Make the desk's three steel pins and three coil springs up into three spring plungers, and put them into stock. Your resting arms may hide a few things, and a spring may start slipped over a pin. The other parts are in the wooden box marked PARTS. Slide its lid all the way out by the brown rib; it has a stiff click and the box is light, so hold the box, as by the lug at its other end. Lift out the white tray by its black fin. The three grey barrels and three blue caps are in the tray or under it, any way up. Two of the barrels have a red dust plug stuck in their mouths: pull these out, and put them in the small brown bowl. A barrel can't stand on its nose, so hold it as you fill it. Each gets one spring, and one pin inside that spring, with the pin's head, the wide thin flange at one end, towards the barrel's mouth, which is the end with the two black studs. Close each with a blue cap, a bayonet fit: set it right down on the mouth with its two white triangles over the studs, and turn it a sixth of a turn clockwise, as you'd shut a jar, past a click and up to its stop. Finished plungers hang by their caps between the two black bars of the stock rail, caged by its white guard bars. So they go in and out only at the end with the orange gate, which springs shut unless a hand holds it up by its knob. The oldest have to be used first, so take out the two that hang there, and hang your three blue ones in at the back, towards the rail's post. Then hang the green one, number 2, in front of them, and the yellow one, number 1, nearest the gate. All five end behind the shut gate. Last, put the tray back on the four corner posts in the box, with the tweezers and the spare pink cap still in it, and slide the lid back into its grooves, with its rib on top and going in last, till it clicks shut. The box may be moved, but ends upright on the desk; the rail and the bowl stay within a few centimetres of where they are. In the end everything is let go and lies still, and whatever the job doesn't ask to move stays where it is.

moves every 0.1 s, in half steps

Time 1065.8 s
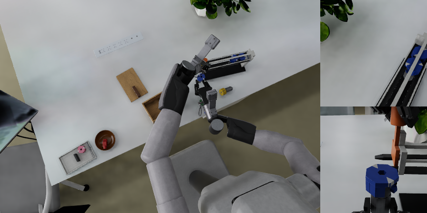C577 R552759346476518595597500524025e640725257 L558734363548570553574500433023e499676252

hold
hold
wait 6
R483500514 L501490498
R466500527 L500480500
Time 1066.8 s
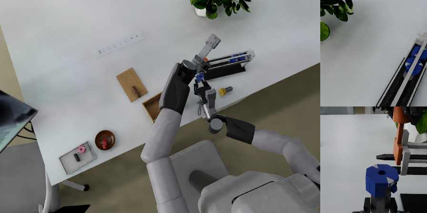C577 R551759346476519595597500524025e639725257 L558733363547571553574500433023e499675252

R457496533502500501490 L502474501
R462496531 L502474501
R468496527 L503480497
R475498522 L505484498
